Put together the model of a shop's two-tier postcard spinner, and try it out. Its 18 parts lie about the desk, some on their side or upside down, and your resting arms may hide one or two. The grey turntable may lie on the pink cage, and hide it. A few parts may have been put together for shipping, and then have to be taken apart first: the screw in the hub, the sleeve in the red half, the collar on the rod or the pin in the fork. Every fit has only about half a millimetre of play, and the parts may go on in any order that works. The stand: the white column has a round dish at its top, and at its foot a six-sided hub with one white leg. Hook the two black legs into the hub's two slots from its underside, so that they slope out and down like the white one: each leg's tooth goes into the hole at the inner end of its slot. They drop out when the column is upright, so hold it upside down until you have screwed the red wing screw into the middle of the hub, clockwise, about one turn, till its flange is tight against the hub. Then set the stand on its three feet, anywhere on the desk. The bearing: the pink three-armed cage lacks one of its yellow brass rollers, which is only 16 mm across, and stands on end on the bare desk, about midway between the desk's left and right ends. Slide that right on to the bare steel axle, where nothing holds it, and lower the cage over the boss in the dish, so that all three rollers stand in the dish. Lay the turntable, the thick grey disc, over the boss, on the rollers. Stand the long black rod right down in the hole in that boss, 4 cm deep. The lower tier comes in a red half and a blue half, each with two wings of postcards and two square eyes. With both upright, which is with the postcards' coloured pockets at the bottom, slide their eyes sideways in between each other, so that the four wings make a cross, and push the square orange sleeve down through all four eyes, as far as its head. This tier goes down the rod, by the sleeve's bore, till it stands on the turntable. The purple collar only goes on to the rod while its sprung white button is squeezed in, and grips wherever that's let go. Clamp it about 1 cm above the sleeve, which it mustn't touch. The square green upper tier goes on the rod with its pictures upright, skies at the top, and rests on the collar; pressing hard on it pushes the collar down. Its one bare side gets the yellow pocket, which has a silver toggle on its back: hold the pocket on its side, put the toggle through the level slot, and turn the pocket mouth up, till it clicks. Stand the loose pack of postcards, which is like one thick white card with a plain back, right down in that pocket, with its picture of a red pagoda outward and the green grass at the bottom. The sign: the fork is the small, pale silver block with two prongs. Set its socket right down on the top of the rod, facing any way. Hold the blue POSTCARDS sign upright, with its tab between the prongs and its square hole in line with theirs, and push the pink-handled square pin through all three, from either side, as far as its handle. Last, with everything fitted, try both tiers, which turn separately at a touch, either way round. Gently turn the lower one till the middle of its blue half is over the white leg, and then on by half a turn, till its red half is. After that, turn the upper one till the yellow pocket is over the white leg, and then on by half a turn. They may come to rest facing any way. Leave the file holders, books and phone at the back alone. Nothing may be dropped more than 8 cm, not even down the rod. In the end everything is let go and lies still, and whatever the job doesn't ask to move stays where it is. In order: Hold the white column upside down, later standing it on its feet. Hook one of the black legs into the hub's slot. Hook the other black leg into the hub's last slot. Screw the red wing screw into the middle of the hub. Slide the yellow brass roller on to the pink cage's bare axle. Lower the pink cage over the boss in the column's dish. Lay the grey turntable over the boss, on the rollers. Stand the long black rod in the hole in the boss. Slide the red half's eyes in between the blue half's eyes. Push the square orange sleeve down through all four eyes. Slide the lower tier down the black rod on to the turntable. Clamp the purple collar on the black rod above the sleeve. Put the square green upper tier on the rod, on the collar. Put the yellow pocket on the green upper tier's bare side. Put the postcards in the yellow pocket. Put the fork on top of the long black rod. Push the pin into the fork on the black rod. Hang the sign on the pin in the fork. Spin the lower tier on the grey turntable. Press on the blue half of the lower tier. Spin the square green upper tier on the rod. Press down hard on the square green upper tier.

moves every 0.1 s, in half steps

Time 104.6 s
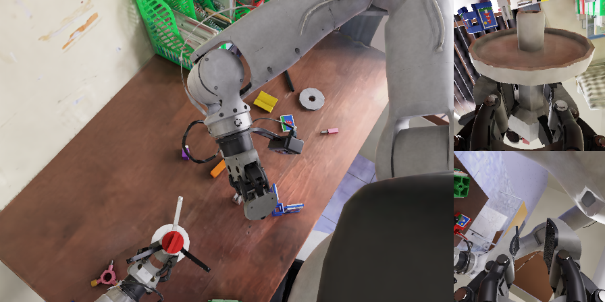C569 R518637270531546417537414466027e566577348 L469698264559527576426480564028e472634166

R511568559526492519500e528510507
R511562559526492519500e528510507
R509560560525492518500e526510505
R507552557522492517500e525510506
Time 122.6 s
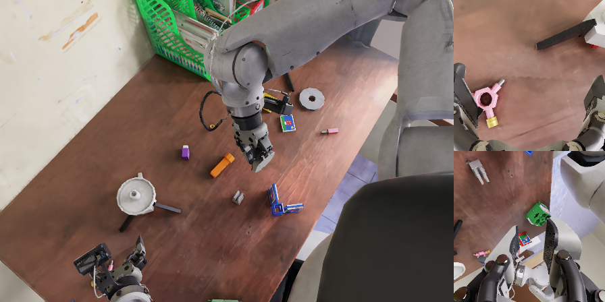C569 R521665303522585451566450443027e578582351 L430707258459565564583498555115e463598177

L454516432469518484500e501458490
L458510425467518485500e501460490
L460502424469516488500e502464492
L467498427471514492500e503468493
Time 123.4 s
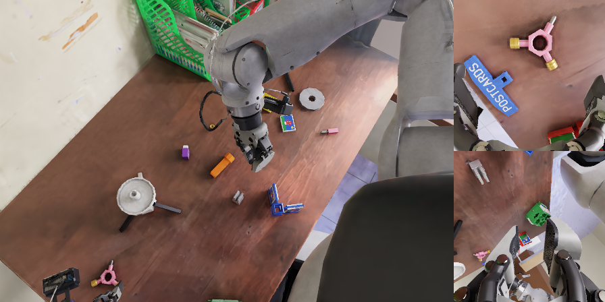C569 R521665303522585451566450443027e578582351 L421708234480588543592501540115e463587174

hold
hold
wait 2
R493510507503504498500e487494498
R474538530509518495500e467486497
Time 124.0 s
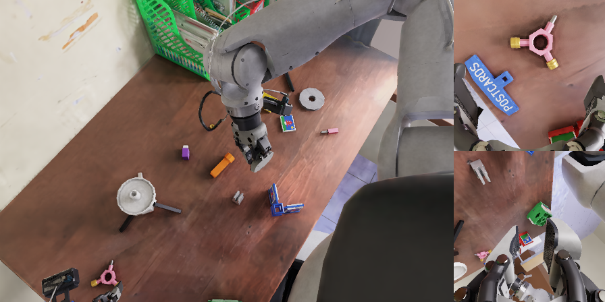C569 R519666303521585452564451441027e576581350 L421708234481588543592501540115e463587174

R451576565517536490500e439480493
R440612605528546488500e414482487
R434636641542544493500e391488480
R434642667551536499500e383500473
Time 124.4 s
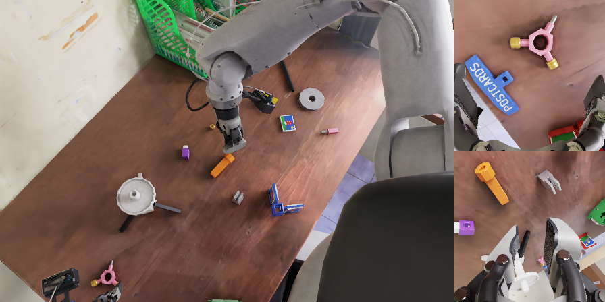C569 R505688326509594467540466415027e560579347 L421708234481588543592501540115e463587174

R437628673553524505500e384516468
R440606659552512508500e395526466
R449576623543502509500e416528470
R465544573526498505500e447522479
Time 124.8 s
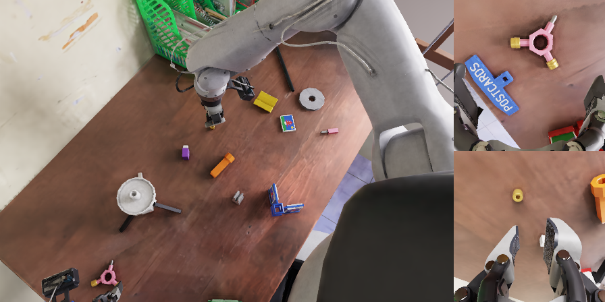C569 R492706354501600497534497406027e542582342 L421708234481588543592501540115e463587174

R488518531510498501500e478510490
R500506507
R502502503
hold
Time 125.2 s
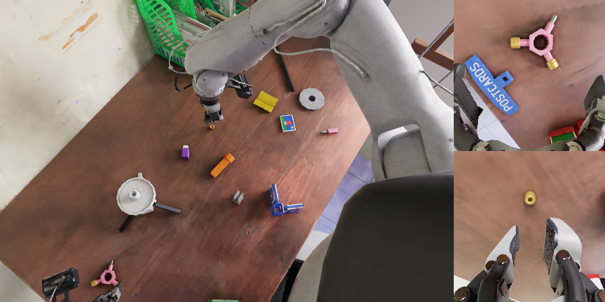C569 R492708356500600499534499406027e540583341 L421708234481588543592501540115e463587174

hold
R501514502502500499511 L497510507500500500470
R501526502502500499511 L495520510500500500470
R500530500500500500508 L498530515499500498480
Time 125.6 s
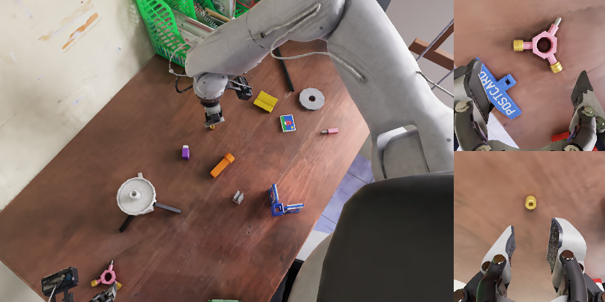C569 R492711357501600500534500406037e538585341 L419710235480588542592502540087e463589175

R497528499e472512485 L499528517
R498528501e467512480 L500526519
R502530503 L499528517
R501532502 L499528517
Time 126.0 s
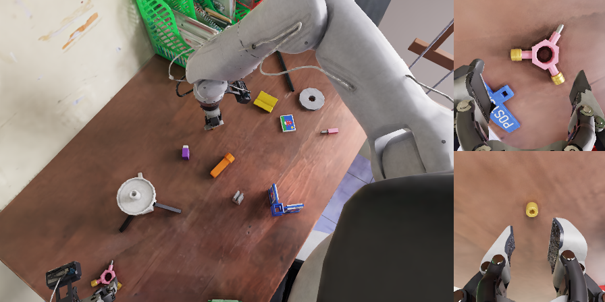C569 R491716357500600500534500406038e533588338 L418715237480589542592502540085e463595178

R500530500 L499528517
R499530498 L499528517
R499530498e477520486 L501528516
R499528498e476518484 L499526514
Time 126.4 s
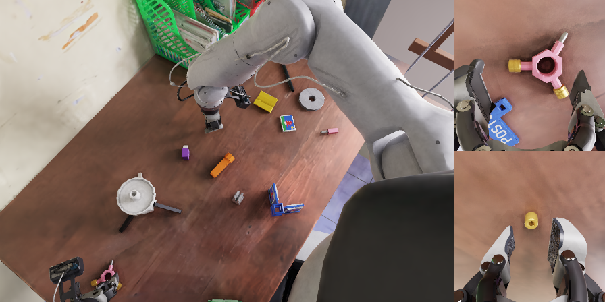C569 R491722356500600499534500406038e531592337 L417721240480589542592502540085e463600181

R501522502 L501520513
R501518502 L502518511
R502514499 L502512511
R499508498 L502510508
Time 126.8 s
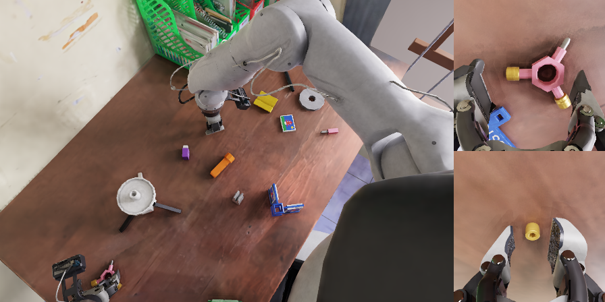C569 R492725357501600500534500406038e529595336 L416723241480589542592502540085e464603183

R499504498500500500462 L503504505502500499460
R497502499500500500462 L505502504502500499460
R497500499500500500475 L505502504500500500460
R497500499500500500486 L504502502500500500460
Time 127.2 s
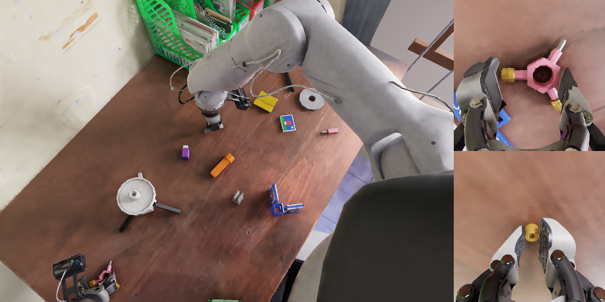C569 R491726357501600500534500406015e529595336 L416724242480588542592501539060e464604183

R499500498500500500486 L504502502502500499460
R499500498500500500486 L504502502500500500460
R499452498 L503454501
R500404500 L500404500
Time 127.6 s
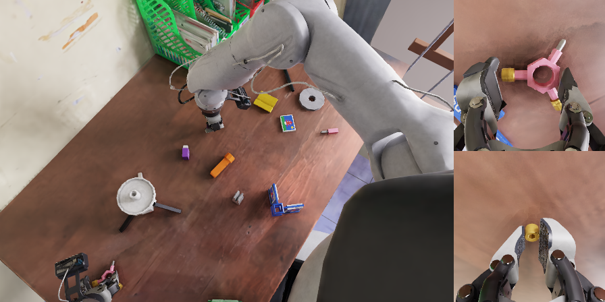C569 R492720356502600500535499406015e529592336 L419719242482589542592501539060e463601182

R493424504e513434494 L489420502
R493470504e500472493 L488466503
R503498501
hold
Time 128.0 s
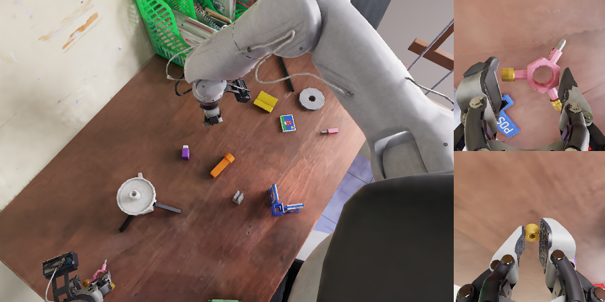C569 R491714357501600500534500406015e531585336 L417712242481588542592501539060e463592180

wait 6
L500470500
L500440500
L495450503
L493478504
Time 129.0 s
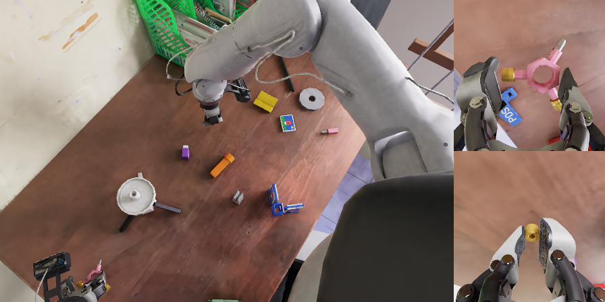C569 R491714357501600500534500406015e531585336 L417704242480588542592502539060e464587179

hold
hold
L553512545509512492490e499512510
L703536647529540471490e502544538
L685534628524536474490e501540537
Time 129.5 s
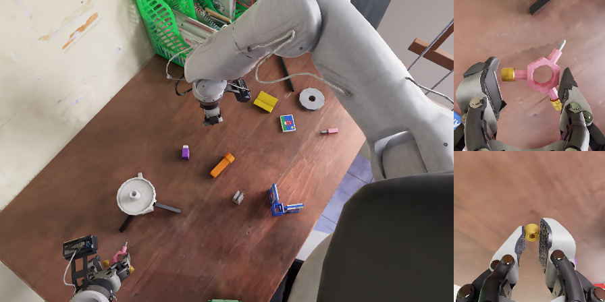C569 R491714357501600500534500406015e531585336 L437708257496585553596488525060e464591182

L808514670539550453490e510564558
L709496615530534468490e509546537
L877450651548554440490e522576562
L739450595534532460490e514552538
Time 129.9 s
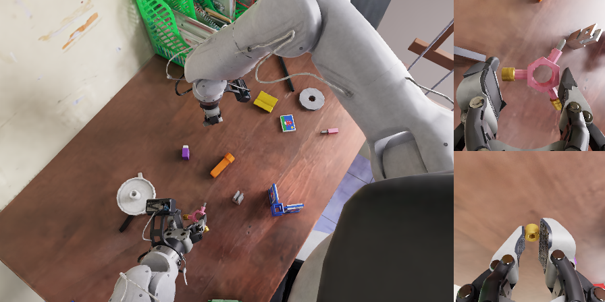C569 R491714357501600500534500406015e531585336 L490704283536563568590458491059e466602191

L863380598548546433490e531574558
L719408558535528457490e521550534
L764360540539534445490e532556544
L684370525534522456490e526544531
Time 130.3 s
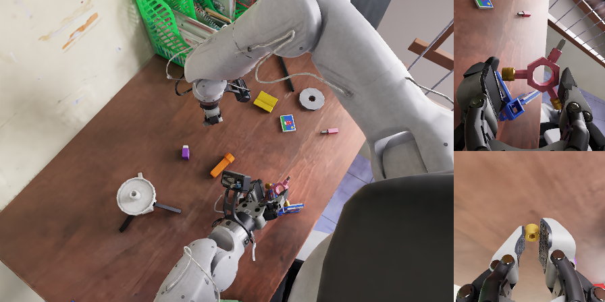C569 R491714357501600500534500406015e531585336 L541682296568525569566437458059e470612198

L632410508519518470490e519528523
L525480503503502493490
hold
hold
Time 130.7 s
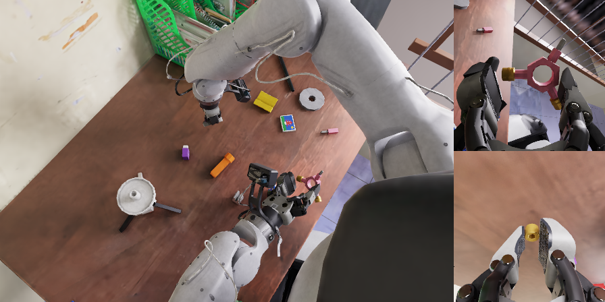C569 R491714357501600500534500406015e531585336 L551675296573516567558434452059e472616201

hold
L494500509503496501490e502504499
L477506528507486503490e503516498
L455514553511474507490e506532494
L431518571513462510490e511546491
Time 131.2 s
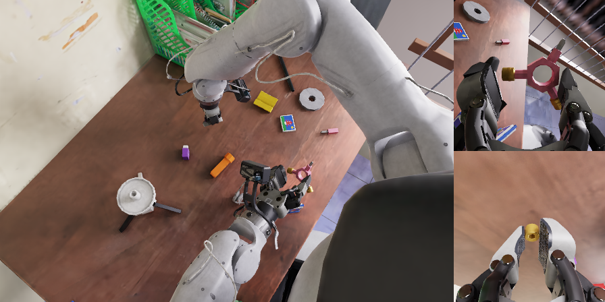C569 R491714357501600500534500406015e531585336 L544677304562515577567440457059e474620200

L405522579516450511490e515556486
L383526577520442514490e521566485
L366532564520436518490e528572480
L353536543519432523490e533574477
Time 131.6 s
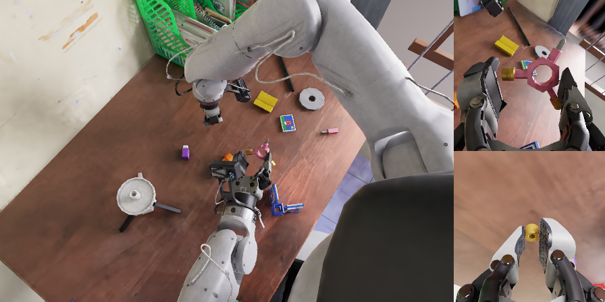C569 R491714357501600500534500406015e531585336 L518682318522508597588455484059e478633197

L348538516516432526490e536574475
L354542489512434528490e541570475
L370544467509438530490e544564476
L391544452505444532490e545558477
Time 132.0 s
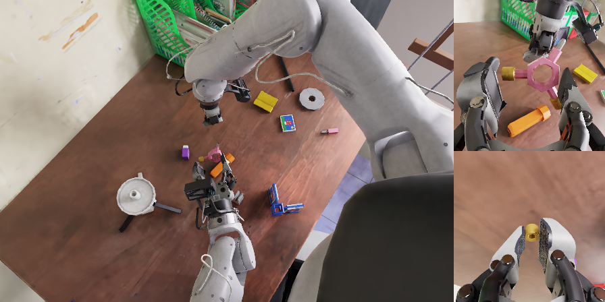C569 R491714357501600500534500406015e531585336 L489690316474498597594476525059e486646192

L413538443502452529490e543550478
L438534444500462523490e537540480
L460524454500472519490e528528485
L478516471498484513490e518516491
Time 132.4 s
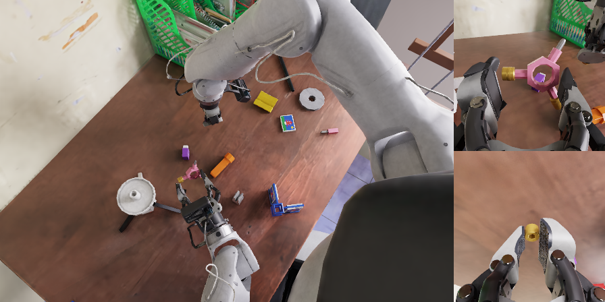C569 R491714357501600500534500406015e531585336 L477696305452492587588491547059e492653189

L494506490500496504490e507506496
hold
hold
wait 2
R501482490496502500490e514488508
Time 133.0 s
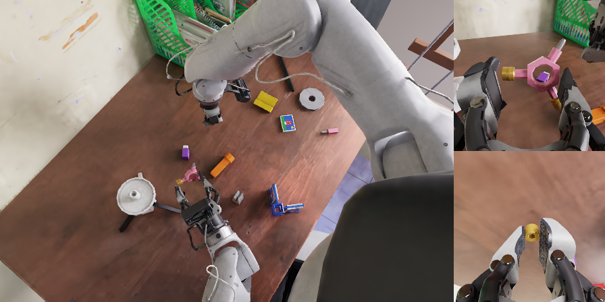C569 R491713356501600500534499406015e533584336 L476696305451492587587492548059e493654188

R498438462483506503490e551462525
R486386427470508512490e595442540
R470348401462504519490e623440544
R467344401464496522490e622456538
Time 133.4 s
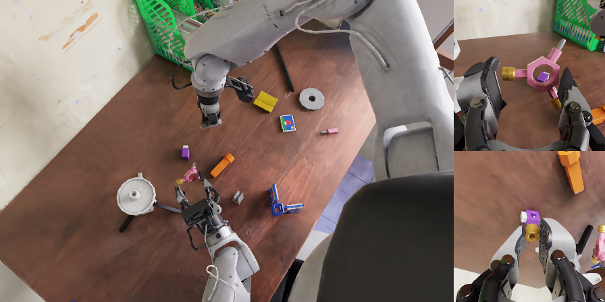C569 R490691341495598480533482407015e548575342 L476696305451491587587492548059e493654188

R473386430476492522490e589478523
R487446471490496511490e544492511
R499486494
hold
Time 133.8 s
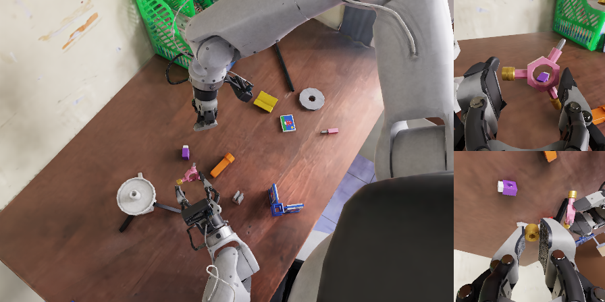C569 R487681335490596472537478410015e557573345 L476696305451491587587492548059e493654188

hold
hold
R492512472490498506490e502516508
R481532411467494515490e501548521
R479540367450494519490e501572528
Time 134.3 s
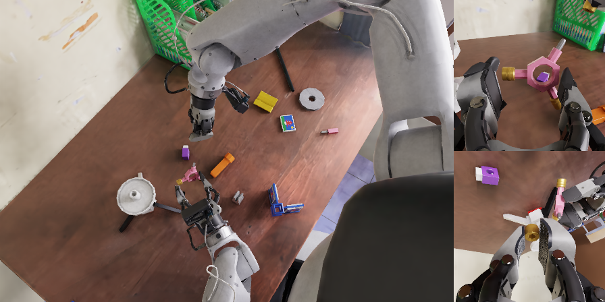C569 R483684323483589459541468414015e557578347 L476696305451491587587492548059e493654188

R489532390459498513490e502564522
R497516450480500505490e502532511
R502506487
hold
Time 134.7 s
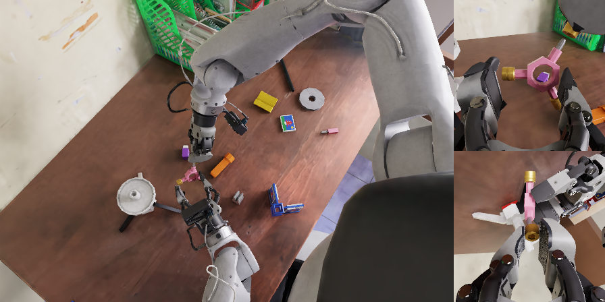C569 R483687313480582447543459420015e557585349 L476696305451491587587492548059e493654188

hold
hold
R498504501
R496506500498500501490
R494506499
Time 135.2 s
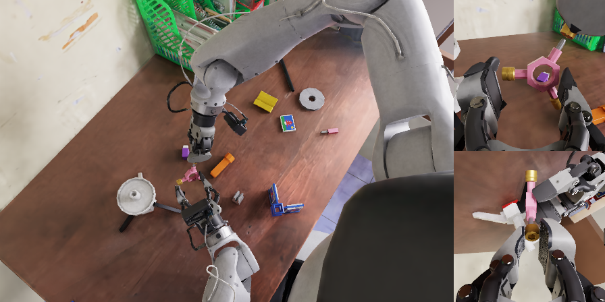C569 R482687313479582446543458420015e557585349 L476696305451491587587492548059e493654188

R497504499
hold
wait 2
R500500500498500501490
hold
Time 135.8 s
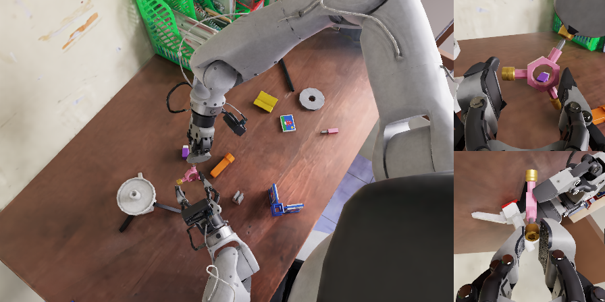C569 R482687313479581446543458420015e556585349 L476696305451491587587492548059e493654188

R500504500
R500506496
R500506496
R500506496
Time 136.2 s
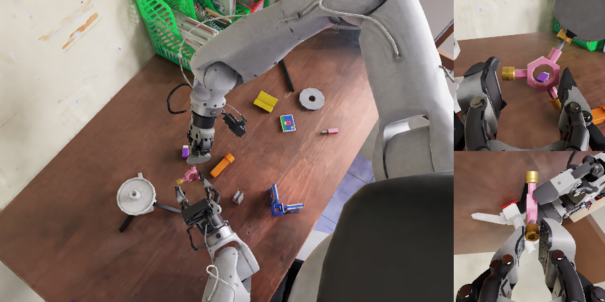C569 R482688313479581445543458420015e556586349 L476696305451491587587492548059e493654188

R500506496
R498506497
R497506495
R499506494
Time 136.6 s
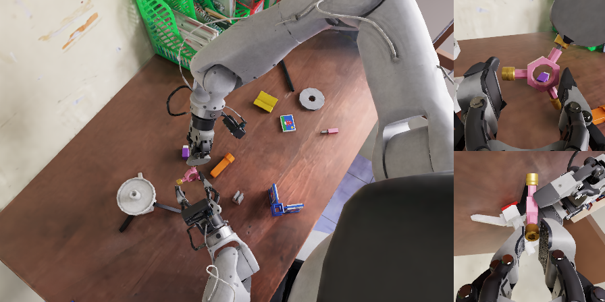C569 R481690312479581446543458420015e555586349 L476696305451491587587492548059e493654188

R500504496
R500504496
R497506495e487494494
R497506495e487492494
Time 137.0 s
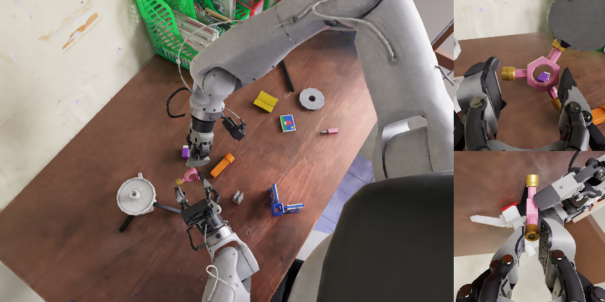C569 R481691311478581446543458420015e554586348 L476696304451492587587492549059e493654188

R501502497
R500500500
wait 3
R500500500500500500514
R500500500500500500512
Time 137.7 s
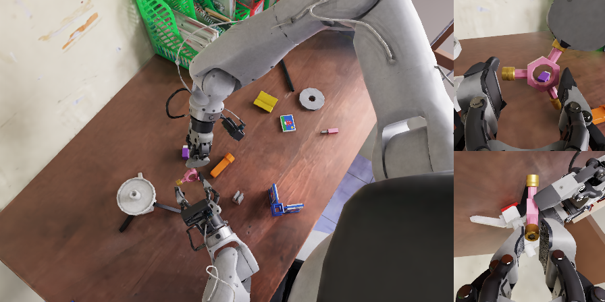C569 R481691311479581446543458420020e553586348 L476696304451492587587492548059e493654188

R500500500500500500509
hold
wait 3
R505484511
R508468521
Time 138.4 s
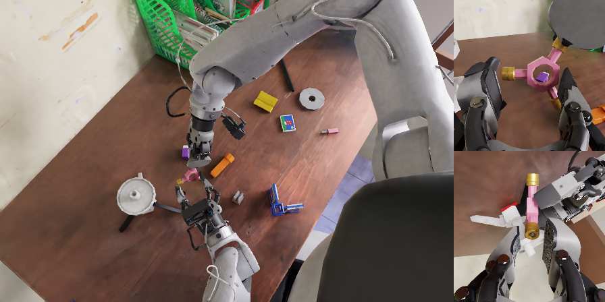C569 R481689312479581446543458420025e554585348 L477696305451491587587492548059e493654188

R510458527
R510456527
R504474518
R500490507
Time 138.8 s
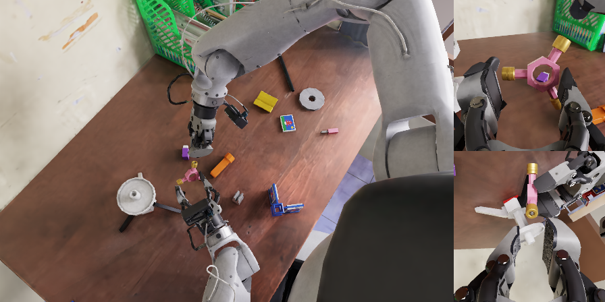C569 R483683316479581446543458420025e559583349 L477696305451491587587492548059e493654188

hold
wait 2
R497504514502504499500e500502500
R490514548501512494500e494510501
R483526595504524491500e487520501
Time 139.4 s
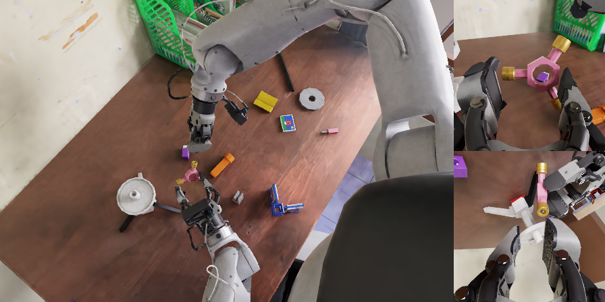C569 R482684323477582447537457418025e558584349 L477696305451491587587492548059e493654188

R482536631506532487500e480526503
R485536648506536487500e478532502
R492534651507536489500e478534502
R499528637508534490500e481534500
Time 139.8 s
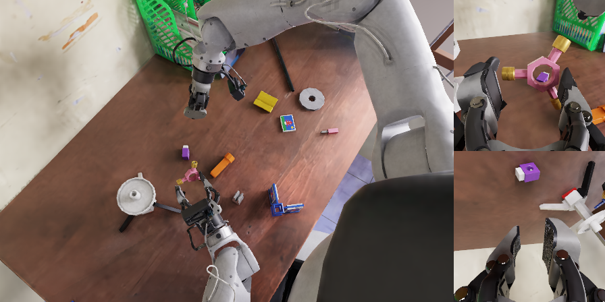C569 R479690351472586457512458410025e555589349 L477696305451491587587492548059e493654188

R503520608507526493500e486528499
R504512568504514495500e490520499
R502506527501506497500e493510500
R499504506
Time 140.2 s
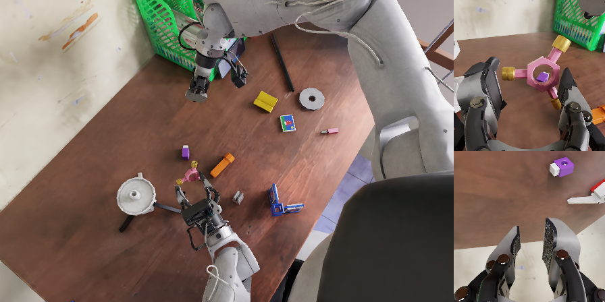C569 R480692363470587461502460408025e553593350 L477696305451491587587492548059e493654188

hold
hold
hold
hold
L494492501e493496500
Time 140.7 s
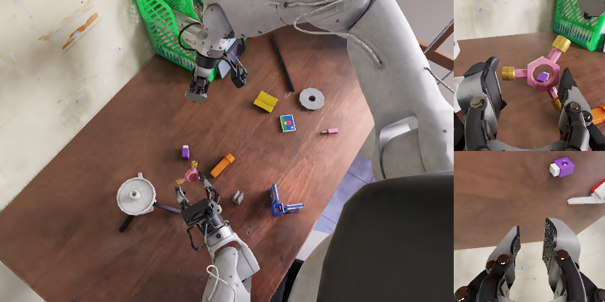C569 R480692363471587461502460408025e553593349 L476696305451491587587492548059e492653188

L475474506499496498490e478484499
L453446512498494497490e458466497
L438414517500496496490e440448494
L429386518499496494490e427428491
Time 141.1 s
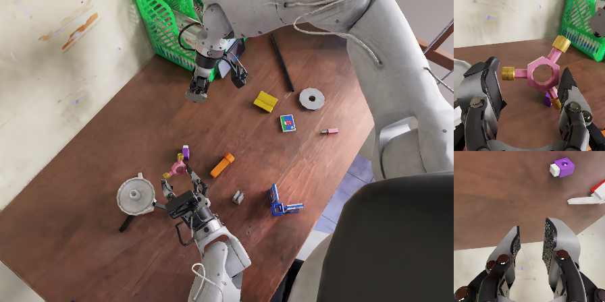C569 R480692363471587461502460408025e553593349 L467685307448495585585490551059e484645188

L434366515497496495490e423412489
L451350511496500493490e424396488
L471344506496502493490e431386484
L492344498492504495490e441380480
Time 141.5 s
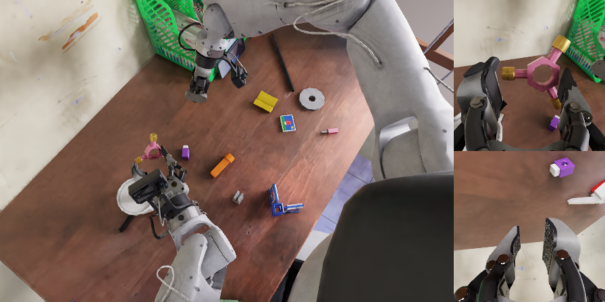C569 R480692363471587461502460408025e553593349 L458658308447503585584488553059e470625185

L514354489491508496490e453378477
L530372479489510497490e464384473
L539392471487510498490e478396471
L541414470488508500490e487412475
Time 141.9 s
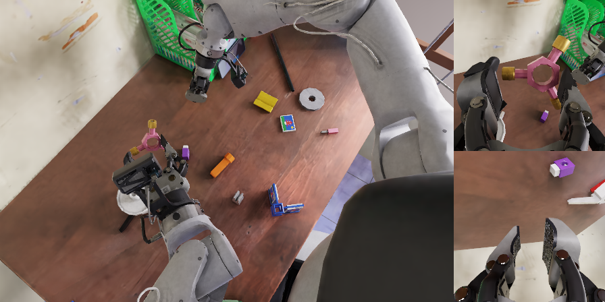C569 R480692363471587461502460408025e553593349 L464635304453513587587490549059e463604180

L535438474492506502490e494434483
L525464483494504501490e498460489
L509484492e500484496
L501494497
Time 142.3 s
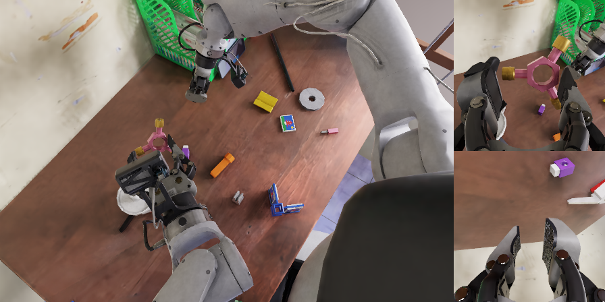C569 R480692363471587461502460408025e553593349 L468629301455516588588492547059e463596178

hold
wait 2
L493518504496500498490e499502503
L479566511484502489490e501498509
L460626511469504479490e503492517
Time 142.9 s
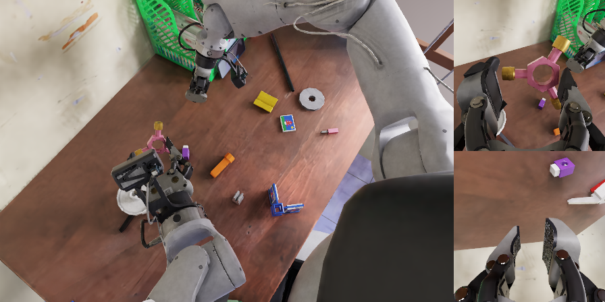C569 R480692363471587461502460408025e553593349 L465638302458525587588490546059e463596179

L440666502457504475490e505486523
L423676486451504474490e506482529
L415662468451504474490e506480529
L409632455455502476490e508480528
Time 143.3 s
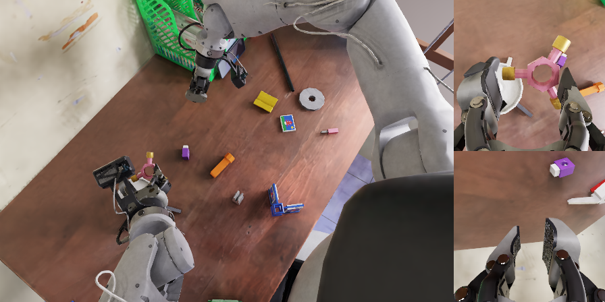C569 R480692363471587461502460408025e553593349 L452671299471561574588487546058e464593184

L415596449463502483490e507482524
L429562457472502489490e507486519
L453534470482502494490e504490514
L479512489494502499490e501494506
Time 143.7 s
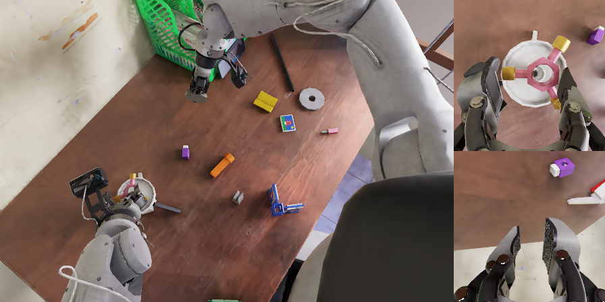C569 R480692363471587461502460408025e553593349 L440683291477574563588487547058e465590187

L496504498
hold
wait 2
L503502501491500501490
L501504502481500500490
